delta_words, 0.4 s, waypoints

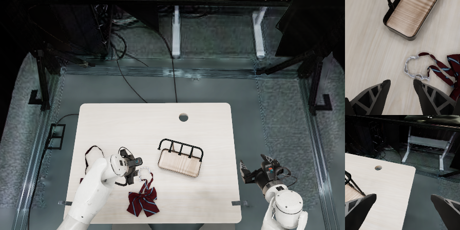R 301 1038 279, -21 57 80, 96 -2 27, 82. L -173 1207 300, 26 94 23, 28 16 -95, 36. Camera 1312, 0 91 41, 100 0 0

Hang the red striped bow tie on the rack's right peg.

L right 24 down 28 away 4 tipnear 4 cw 9 tipleft 6 close 9
